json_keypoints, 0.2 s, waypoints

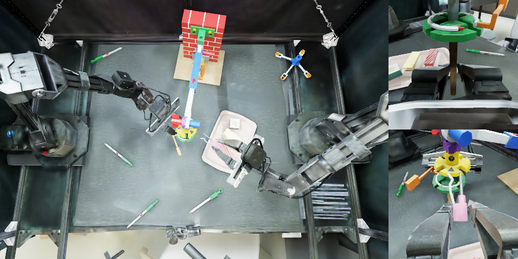R -54 -84 220, 54 79 -29, 83 -56 1, 15. L -2 10 112, -64 -72 -27, -75 67 -1, 10. Camera -165 -10 877, 23 -1 -97, -1 -100 1
{"right": {"points": [-118.8, -178.6, 254.8, -68.4, -73.9, 219.8, -39.3, -93.8, 220.1]}, "left": {"points": [74.2, 96.8, 144.3, -13.5, 20.2, 111.7, 8.7, 0.4, 112.1]}}

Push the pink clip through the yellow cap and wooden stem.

{"right": {"points": [-119.0, -178.5, 254.7, -62.1, -78.2, 219.8, -45.6, -89.6, 220.0]}, "left": {"points": [78.5, 95.3, 136.6, -4.7, 14.7, 103.7, 10.4, 1.6, 103.8]}}
